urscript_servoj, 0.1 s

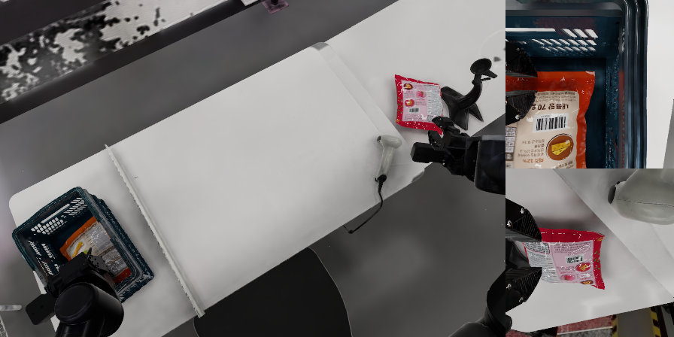R joints -59 -82 122 -77 -40 8 -30, 315 -718 77, 60 -47 -64, 52 -38 77, 30. L joints -45 49 -67 -88 160 -43 70, 440 335 67, -2 5 -100, 99 11 -1, 16. Camera 225 17 1068, 27 -17 -95, -54 -84 0
servoj([-1.0215, -1.4336, 2.1317, -1.3521, -0.7027, 0.1462, -0.5190]) # right
rq_move(175) # right
servoj([-0.7900, 0.8585, -1.1688, -1.5402, 2.7996, -0.7495, 1.2202]) # left
rq_move(213) # left

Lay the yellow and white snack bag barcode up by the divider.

rq_move(174) # right
servoj([-0.8041, 0.8407, -1.1606, -1.4942, 2.8016, -0.7258, 1.2103]) # left
rq_move(134) # left
